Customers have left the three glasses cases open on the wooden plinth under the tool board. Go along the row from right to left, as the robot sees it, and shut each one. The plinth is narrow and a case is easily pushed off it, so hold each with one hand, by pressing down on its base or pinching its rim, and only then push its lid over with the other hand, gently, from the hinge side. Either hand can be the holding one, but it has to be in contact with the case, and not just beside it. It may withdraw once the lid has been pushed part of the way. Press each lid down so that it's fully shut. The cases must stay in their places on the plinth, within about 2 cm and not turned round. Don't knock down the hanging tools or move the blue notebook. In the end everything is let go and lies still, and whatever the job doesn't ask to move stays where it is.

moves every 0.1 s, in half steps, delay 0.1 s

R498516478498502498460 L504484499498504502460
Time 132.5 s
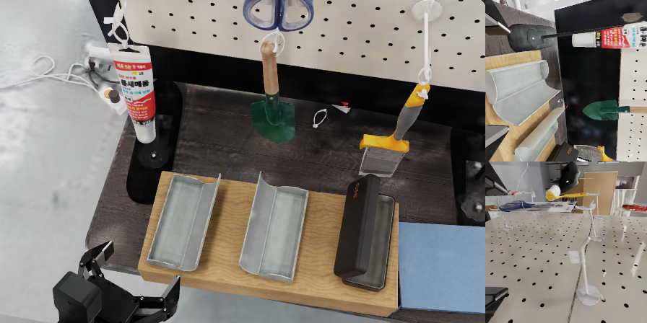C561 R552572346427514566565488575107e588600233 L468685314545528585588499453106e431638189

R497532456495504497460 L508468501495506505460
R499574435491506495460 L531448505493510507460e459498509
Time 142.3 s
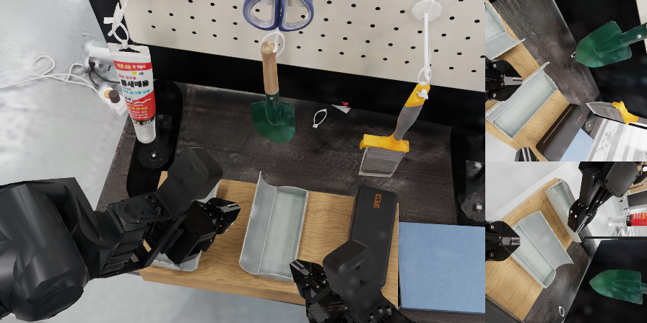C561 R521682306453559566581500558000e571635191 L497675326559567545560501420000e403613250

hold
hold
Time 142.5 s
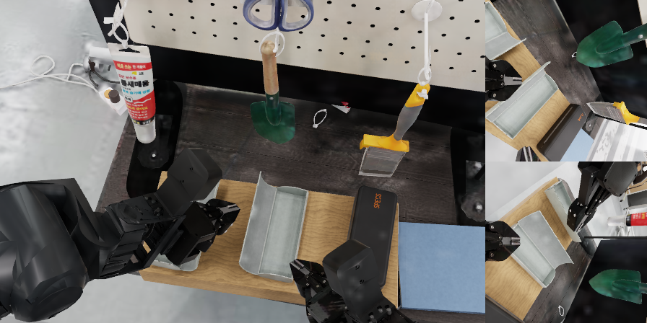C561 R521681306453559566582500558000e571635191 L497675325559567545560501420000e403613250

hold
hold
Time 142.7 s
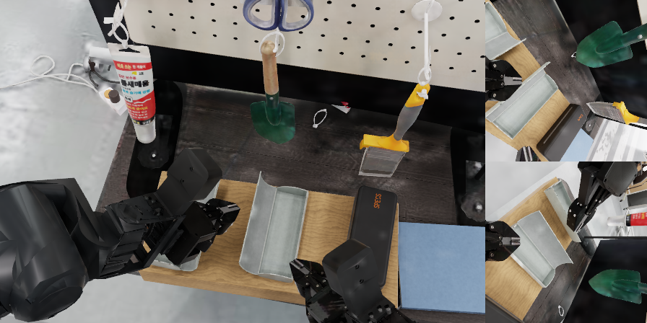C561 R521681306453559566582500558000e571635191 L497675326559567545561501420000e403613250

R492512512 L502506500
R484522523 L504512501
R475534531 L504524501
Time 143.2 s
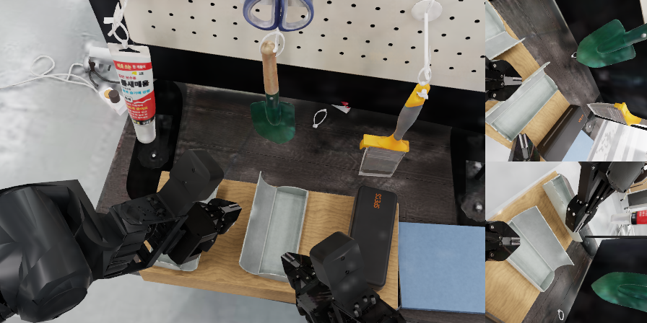C561 R517687311453559566582500558000e567635196 L498677326559566546561501421000e404614250

R480536526e494492538 L506534499
R491530516e507490529 L504524499
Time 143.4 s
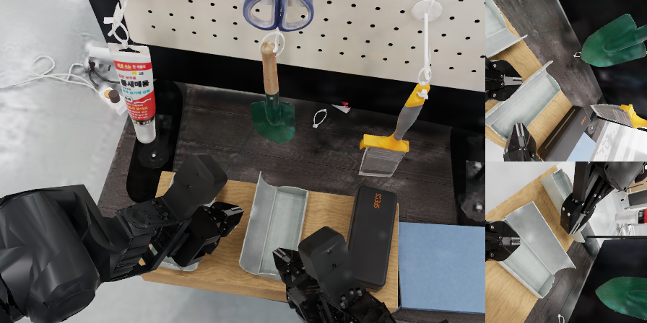C561 R515691314453559566582500558000e565635199 L498680327559566546561501421000e406615250

R499524508 L504518497
R503516504 L504510497
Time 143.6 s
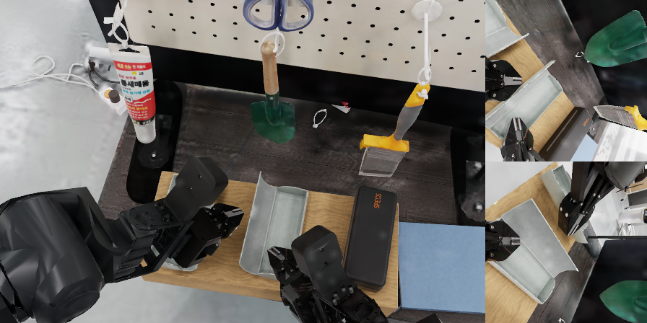C561 R514694315453559566582500558000e565634202 L499682327559567546561501421000e407615250

R500512500 L502508498
R500508498 L502506498
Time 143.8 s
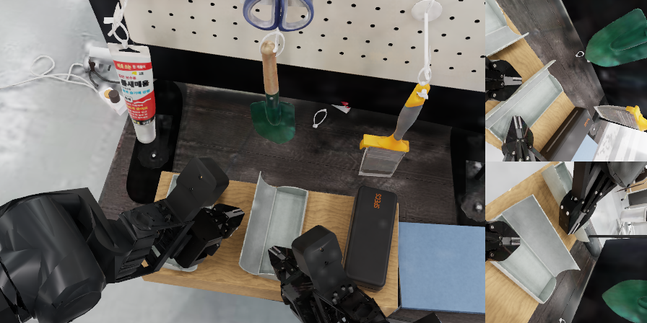C561 R514695316453558566582500558000e565634203 L499682327559567546561501421000e407615250

R501508496e509496505 L501506496
R501508496e511496502 L501504496
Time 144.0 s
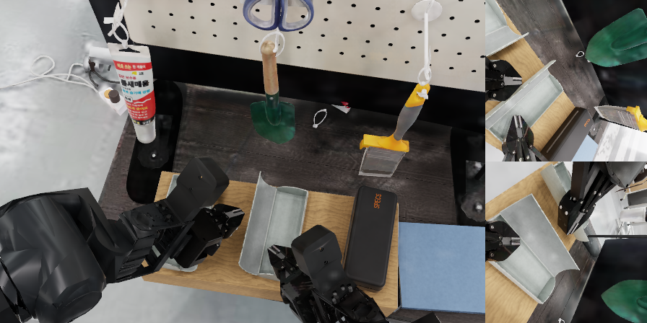C561 R514695316453558567582500558000e565634203 L499682327559567546561501421000e407615250

R503508495 L501504496
R503508495
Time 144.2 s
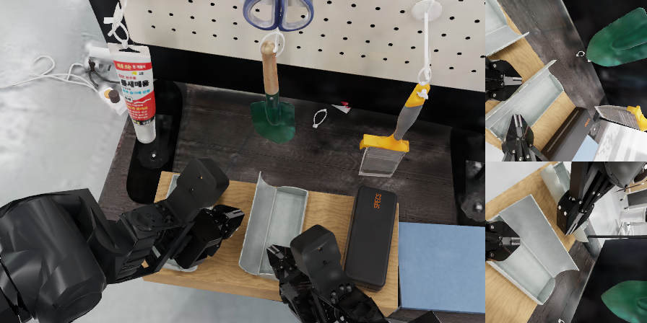C561 R513695316453558567582500558000e566634203 L499683327559567546561501421000e407616250

R505508493
R505508493
R503508495
R503508495
R503508495
R503508495 L514500498
R503508495 L525498494500502500500
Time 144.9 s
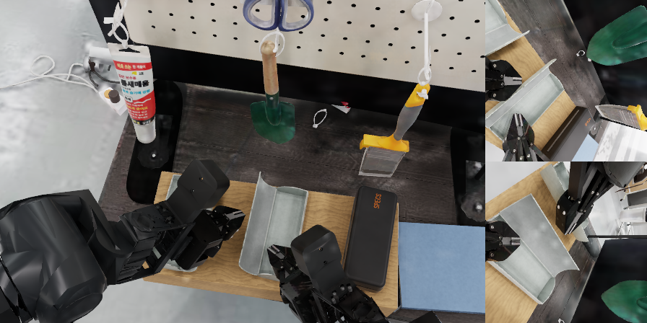C561 R514695316453558567581500558000e566634204 L499683326559567546561500421000e408616250

R503508495 L531494493
R503508495 L526490498
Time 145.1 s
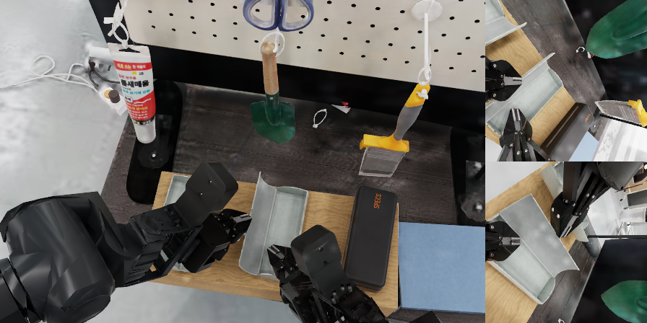C561 R514695316453558567581500558000e566634204 L502683325559567545561500421000e409616250

R503508495e515494506 L528492497
R503508495e517492507 L528494495
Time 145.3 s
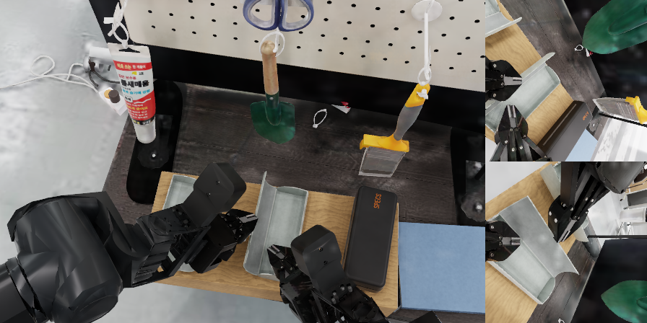C561 R514695316453558567582500558000e566634204 L504683325559567545561500421000e411617251

R503508495 L526498496
R501508496 L520502497
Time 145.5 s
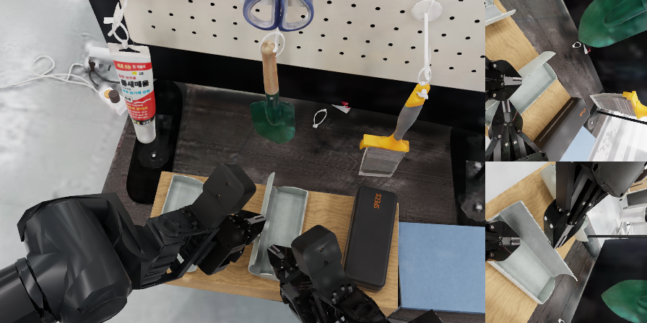C561 R514695316453558567582500558000e568633204 L507682324559567545561500420000e412617251

R501508496 L520502499
R503508495 L518502499
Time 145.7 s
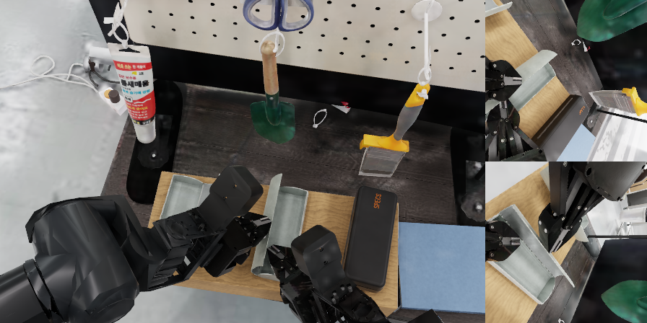C561 R514695316453558567581500558000e568633205 L509683324559567545561500420000e414618251

R501502496 L512500500
R500496498e515494507 L506498501
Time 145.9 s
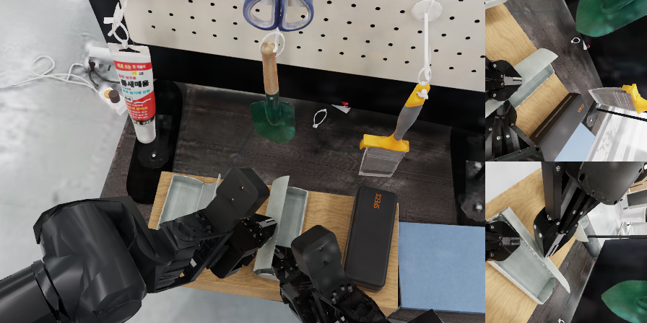C561 R514695316453558567582500558000e568633205 L511683323559567545560500420000e415618251

R509484484e531492493 L503498504
R520472472 L503498504
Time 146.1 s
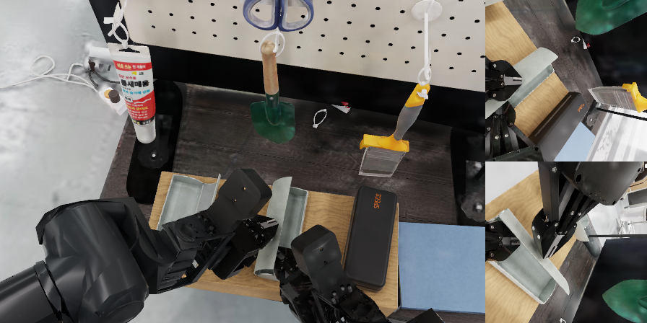C561 R514695316453558566582500557000e569632205 L511683323559567545560500420000e416618251

R530456460
R536450451 L502498502
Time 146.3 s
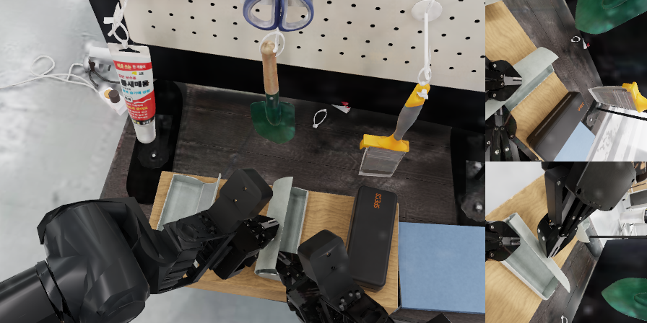C561 R516692312453559566581500558000e574632202 L512683323559567545560500420000e416618252

R535452453 L510500500
R529458458 L518502499
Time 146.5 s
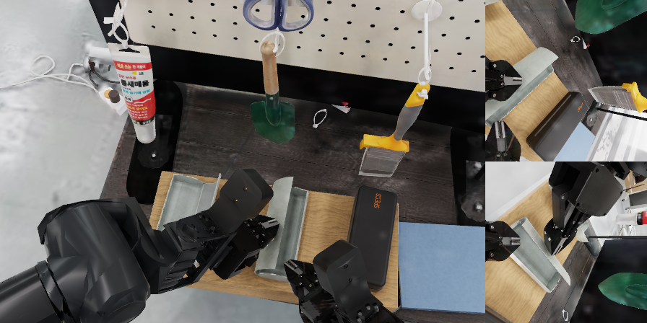C561 R520687307453559566582500558000e579631197 L512683323559567545561500420000e416618252

R520470472 L524508496
R513480484 L524510496
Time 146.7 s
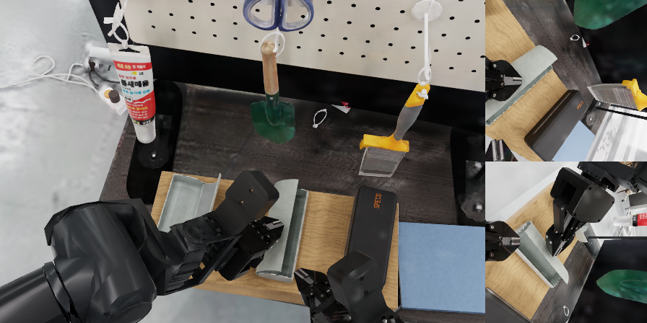C561 R523684303453559566581500558000e583630193 L514684323559567545561500420000e418619252

R503488493 L524512496
R498492498 L522512496
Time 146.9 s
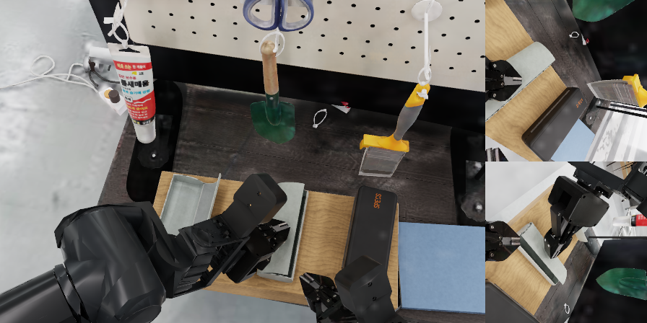C561 R524683302453559566582500558000e584629191 L516685322559567545561500420000e420619252

R496492501 L514512498
R496492503 L506512499
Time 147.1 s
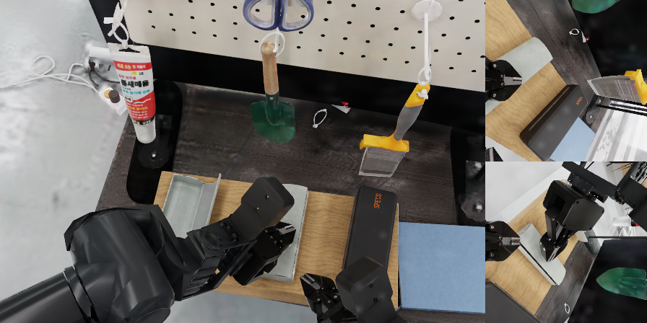C561 R524683301454559566582500558000e584629191 L518686322559567545560500420000e422620252

R498492502 L500512500
R498492502 L500512498
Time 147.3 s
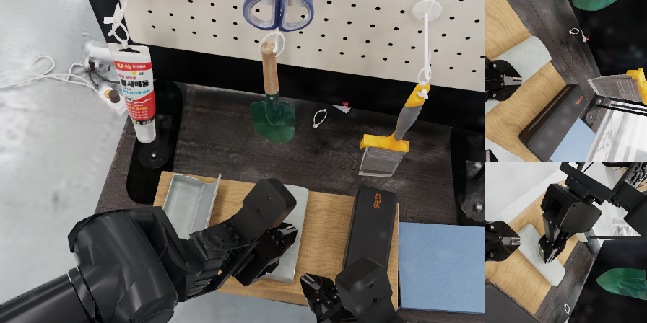C561 R524683301454559566582500558000e584629191 L519687322559567545561501420000e422620252

R498494502 L500510498
L497510496
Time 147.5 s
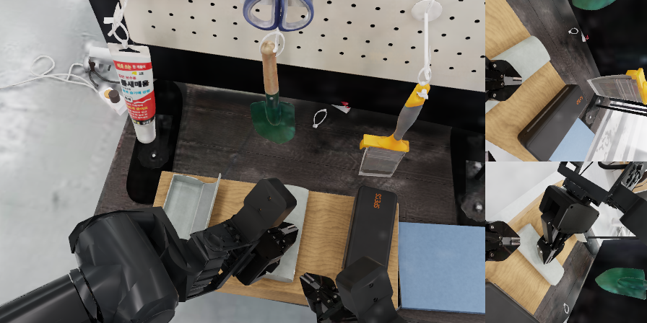C561 R524682301453559566582500558000e584629191 L519687322559566546561501420000e423620252

L497508494
L497508494
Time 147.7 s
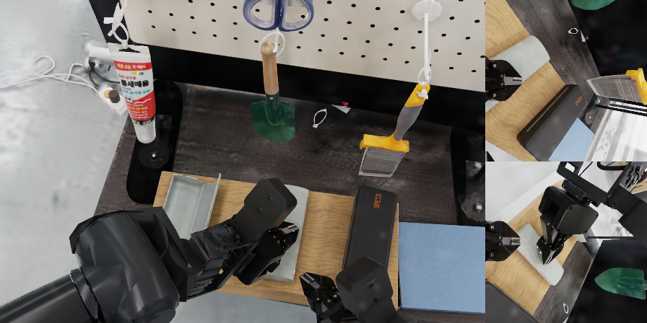C561 R524682301453559566582500558000e584629191 L519687323560566546561501420000e423620251

L497508494
L497508494
L497508494
L497508494
R487498504 L482486491500502500500
R473498507498502500500 L468464489
R449494511496504499500 L425448488504504497500
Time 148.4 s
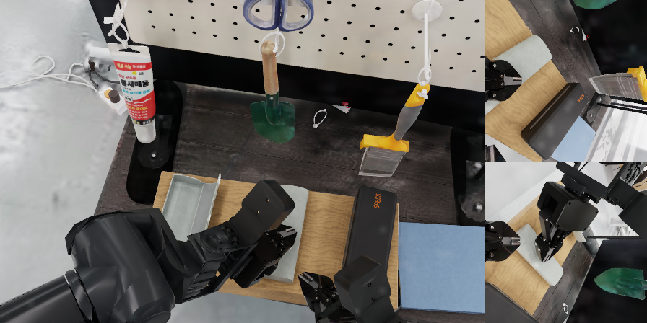C561 R523682302454559566582500557000e583630192 L517686321560567545560500420000e420620251

R434490515495506497500 L396438485505506493500
R422484519498506498500 L371456480505506495500
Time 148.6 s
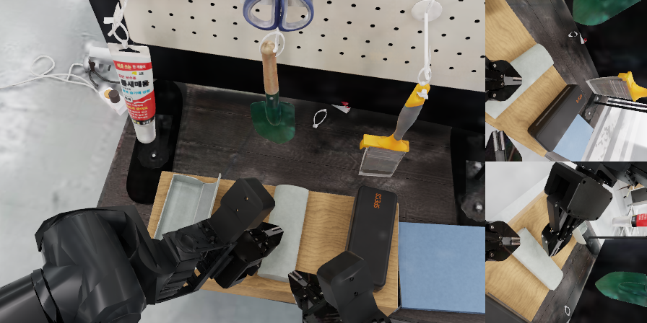C561 R518682303456561566583500555000e580631194 L509681319562565544558500419000e411617250

R424486519498506498500 L372464477505506495500
R426490519496506499500 L368482476503506495500
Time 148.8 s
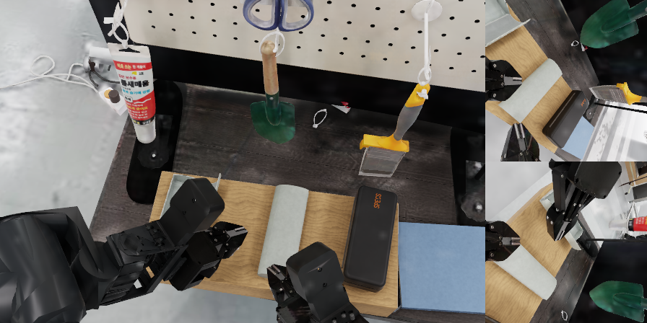C561 R511681304459562566585500553000e574633197 L497676317564563544556500417000e398613246

R426488519496506499500 L364490479503506495500e406454439
R432488518495504497500 L376508485504504497500e429464443
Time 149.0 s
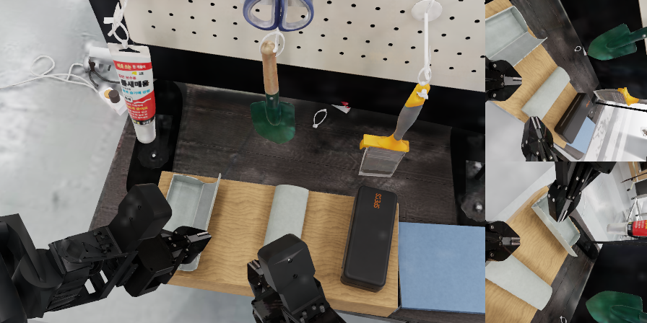C561 R504680306461564566586500551000e568634200 L484675315567561542554500416000e388608241

R436490515496504499500 L389522491504502497500
R453492512 L429534500
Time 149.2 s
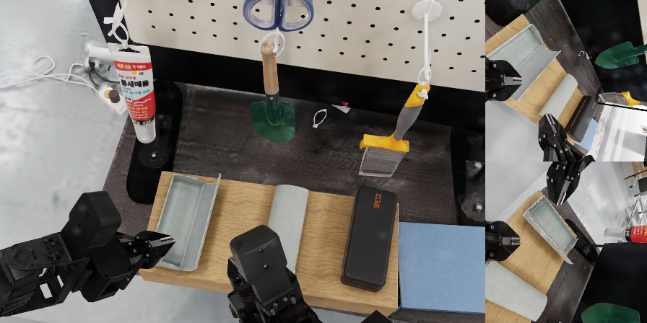C561 R498680307463566566587500549000e562635203 L472675313569559542552500415000e381605235

R469494507498502498500e493492528 L459536509500500500500
R489498504e506490523 L491516508
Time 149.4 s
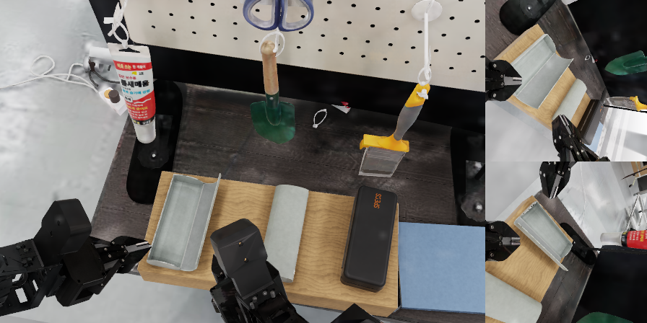C561 R494679308463566566588501548000e558635205 L466679313568560542552501415000e379604233

R497498507 L498506502
L502498502
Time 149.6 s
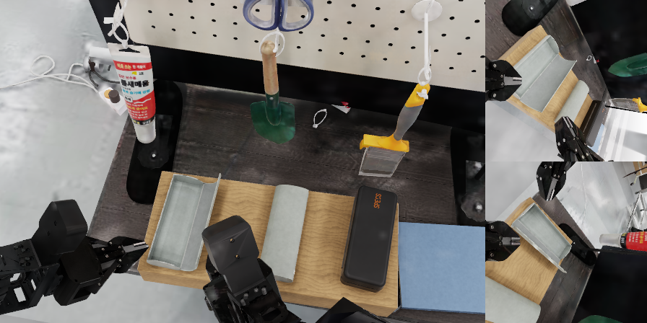C561 R492678309464567566588500547000e559634208 L464681314569559542552500414000e380605233

L502496502
hold
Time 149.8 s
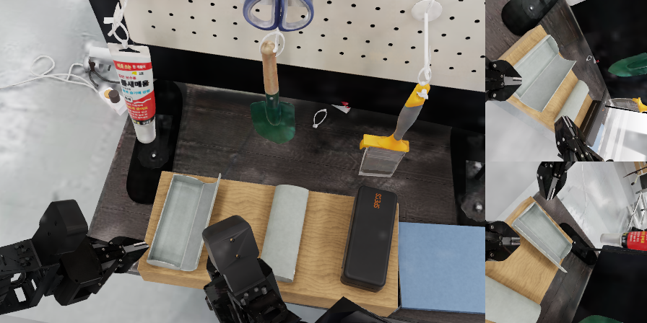C561 R493679309465567565588500547000e559634208 L464681314569559542552500414000e380605233

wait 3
R498506500 L514508508
R498512500 L525520514502502500500
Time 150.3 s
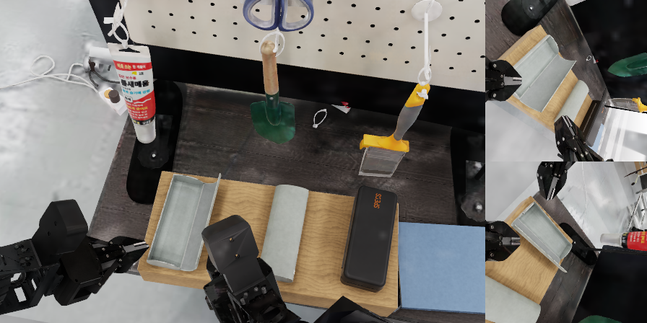C561 R493679309465567566588500548000e559634208 L465681314569559542552500414000e381606234

R494522501 L534534519
R492530503500502500500 L537544524
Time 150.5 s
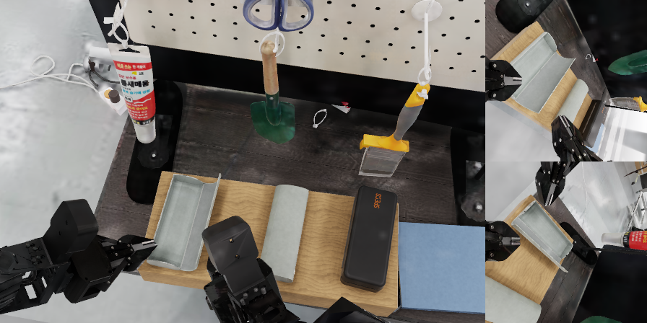C561 R493680309465567566588500547000e559634208 L468684315569559542551501414000e384608235

R492532503e508494513 L534542521
R492530501e513492516 L527538518
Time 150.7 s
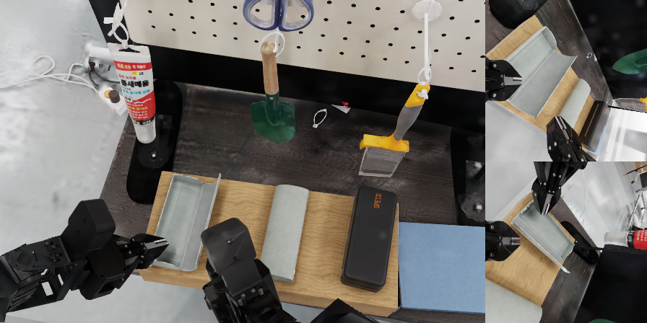C561 R491683310465566566588500547000e558634208 L471688318570559542551501414000e388612236

R503520504 L512532512
R503512504 L505526505
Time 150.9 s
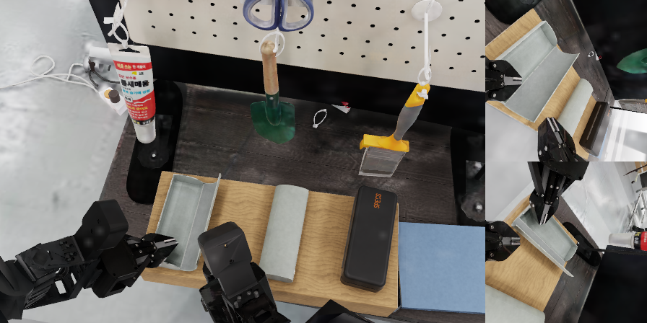C561 R491686310465567566588500547000e559633210 L474692319570558542551501414000e392615238

R502506502 L498518502
L500514502
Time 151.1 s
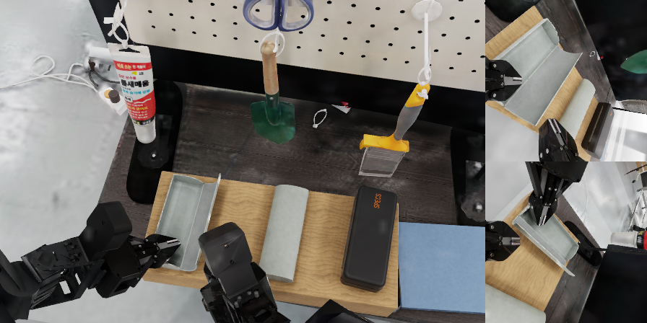C561 R491687310466567566589500546000e559633210 L474693319570558542551501414000e393616238

Re514494510 L498512500
Re514494510 L495510497
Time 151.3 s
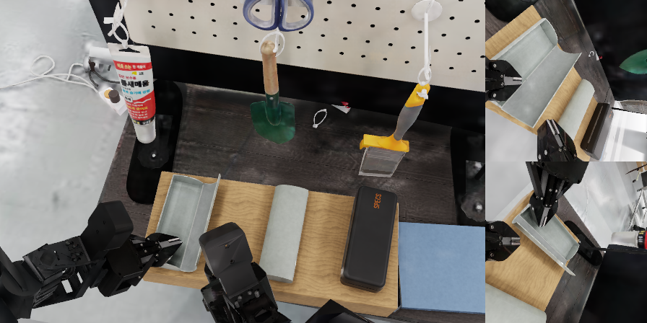C561 R491687310465567566589500546000e560633210 L475694320570557542551501414000e394616238

R504502501 L493510495
L493510495
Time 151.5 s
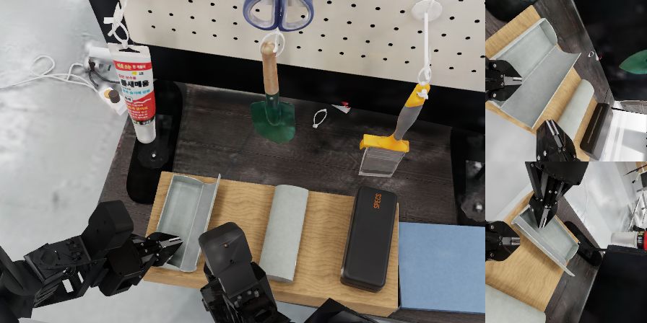C561 R491687310466567566588499547000e561632211 L475694320570557542551501414000e394616238

R497502496 L495510495
R497502496 L495510495
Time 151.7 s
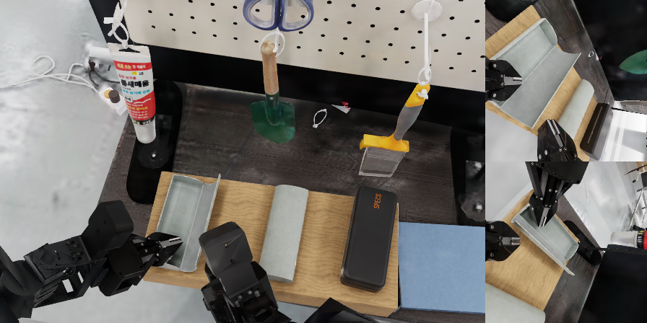C561 R491687310466567566588499547000e561632211 L475694320570557542551501414000e394616238

L495510495
L495510495
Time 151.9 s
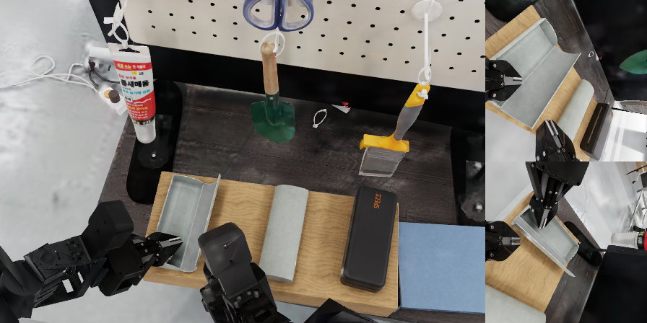C561 R491687310465567566588500547000e561632211 L475694320570557542551501414000e394616238

L495510495
L495510495
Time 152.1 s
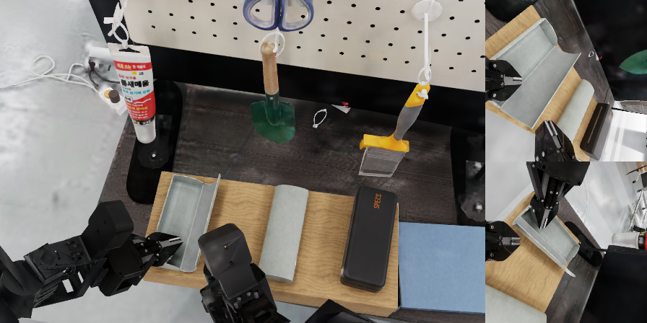C561 R491687310465567566588500547000e561632211 L475694320570557542551501414000e394616238

L495510495
R487496504 L495510495
R470494505 L495510495
R460486505 L495510495
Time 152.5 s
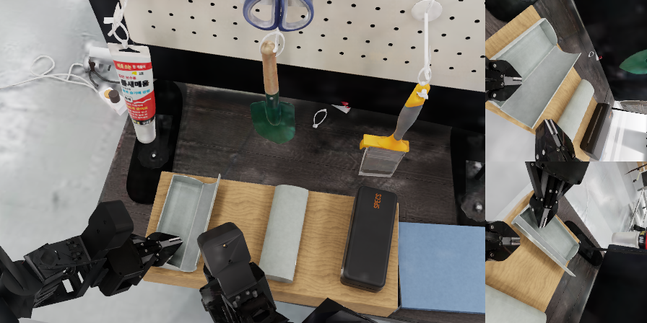C561 R490687310466567566589499546000e560632212 L475694320570557542551501414000e394616238

R465482506 L495510495
R467484508e492488526 L495510495
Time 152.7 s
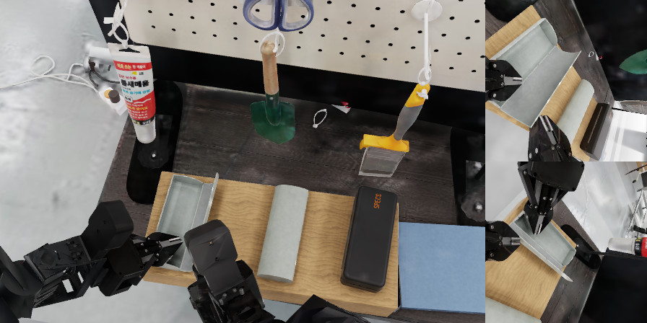C561 R487686311466567566589499546000e558632213 L475694320570557542551501414000e394616238

R465488508e495486529 L495510495
R471492507 L495510495
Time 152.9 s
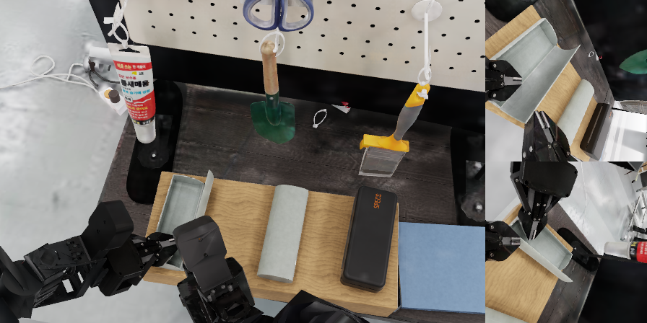C561 R484685311466567566589500546000e557631215 L475694320570557542551501414000e394616238

R473494507 L495510495
R474496504 L495510495
